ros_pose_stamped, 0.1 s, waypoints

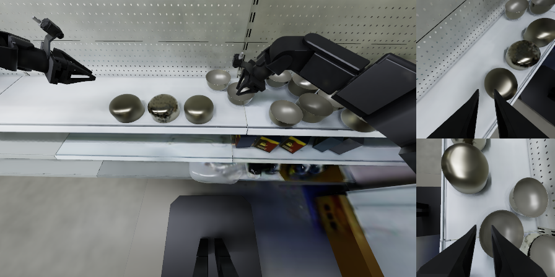R 622 -101 99, 17 49 -86, 99 -8 15, 26. L 606 419 173, 51 -45 -73, -76 -64 -14, 27. Base. Camera 217 24 428, 49 0 -87, 0 -100 0
right_pose: {position: {x: 0.6218, y: -0.1015, z: 0.0987}, orientation: {x: -0.695, y: -0.667, z: -0.239, w: 0.123}}
right_gripper: {position: 0.0264}
left_pose: {position: {x: 0.6057, y: 0.4185, z: 0.1731}, orientation: {x: 0.833, y: -0.416, z: 0.352, w: 0.092}}
left_gripper: {position: 0.0270}
base: {forward: 0.0000, left: 0.0000, turn_left: 0.000}

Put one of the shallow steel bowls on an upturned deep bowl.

right_pose: {position: {x: 0.6242, y: -0.1082, z: 0.0968}, orientation: {x: -0.696, y: -0.666, z: -0.239, w: 0.123}}
right_gripper: {position: 0.0280}
left_pose: {position: {x: 0.6059, y: 0.4185, z: 0.1737}, orientation: {x: 0.832, y: -0.418, z: 0.353, w: 0.090}}
left_gripper: {position: 0.0277}
